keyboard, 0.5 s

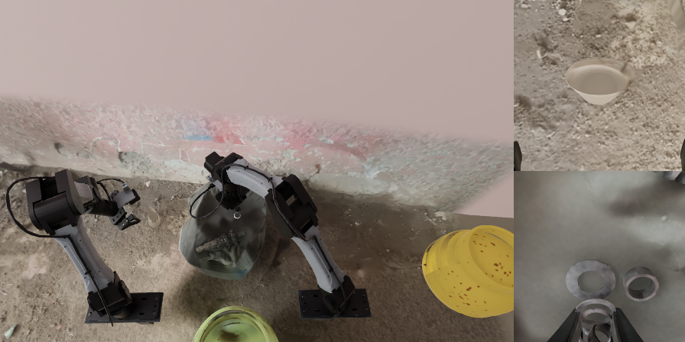R -56 968 476, 2 100 -2, 71 0 70, 19. L -454 1068 493, 40 87 29, 61 -1 -79, 97. Camera 1232, 2 84 54, 100 -3 0

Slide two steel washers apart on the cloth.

R> f1 x2
